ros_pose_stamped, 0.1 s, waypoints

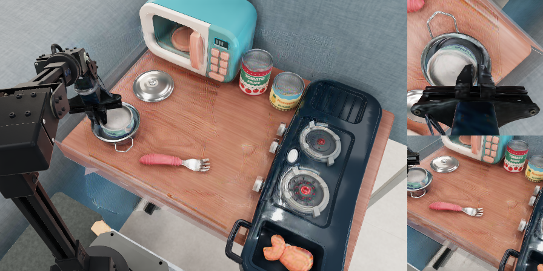R 234 201 54, 0 2 -100, -65 76 1, 5. Camera 22 -170 610, 44 27 -86, 53 -85 0
pose: {position: {x: 0.2345, y: 0.2010, z: 0.0539}, orientation: {x: -0.348, y: 0.938, z: 0.007, w: 0.004}}
gripper: {position: 0.0053}

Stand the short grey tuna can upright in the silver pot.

pose: {position: {x: 0.2331, y: 0.2002, z: 0.0387}, orientation: {x: -0.349, y: 0.937, z: 0.007, w: 0.006}}
gripper: {position: 0.0000}
